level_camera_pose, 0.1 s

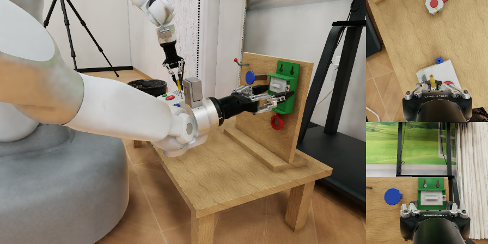R 238 136 572, 92 -21 33, 34 0 -94, 70. L -18 230 1046, 24 97 7, -97 24 -7, 13. Camera 559, 0 36 93, 100 0 0
R560534393592479533534500406070 L496557511524597507403524493013

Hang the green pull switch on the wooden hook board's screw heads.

R560534393592479533534500406055 L496557511523597507403524493000
